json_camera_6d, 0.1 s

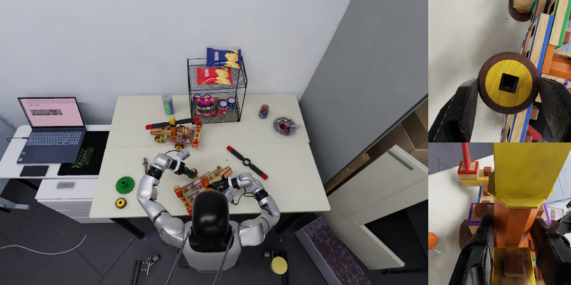R -11 221 1088, -93 30 23, -37 -79 -48, 28. L -112 148 1125, 69 40 60, 56 23 -80, 51. Camera 1169, 2 -53 -85
{"right": {"position": [-0.011, 0.221, 1.088], "rotation": [-0.034, 0.530, -0.847, -0.374, -0.793, -0.481], "gripper": 0.028}, "left": {"position": [-0.112, 0.148, 1.125], "rotation": [0.456, -0.888, 0.062, 0.559, 0.232, -0.796], "gripper": 0.051}}

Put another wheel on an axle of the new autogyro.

{"right": {"position": [-0.011, 0.221, 1.088], "rotation": [-0.034, 0.530, -0.847, -0.374, -0.793, -0.481], "gripper": 0.000}, "left": {"position": [-0.110, 0.150, 1.122], "rotation": [0.457, -0.887, 0.065, 0.554, 0.227, -0.801], "gripper": 0.011}}
